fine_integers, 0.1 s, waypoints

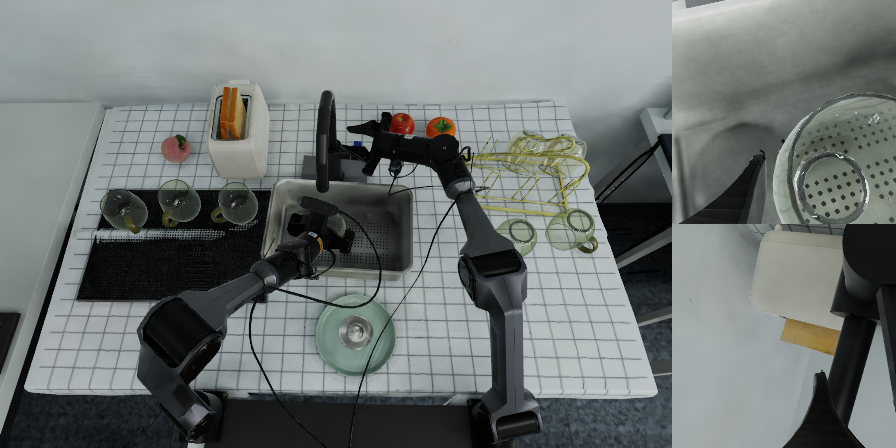R 566 0 203, 39 87 -30, -91 31 -28, 39. L 403 50 82, 64 -21 -74, -32 -95 -1, 99. Camera 9 -1 937, 42 3 -91, 3 -100 -2
56612,24,20263,-12648,14358,5865,3872,40326,5032,8215,27914,-4617,10850,9898

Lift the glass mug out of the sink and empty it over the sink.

58901,-2106,21833,-11666,14511,5224,3849,40720,4935,8017,27817,-4614,10844,9980
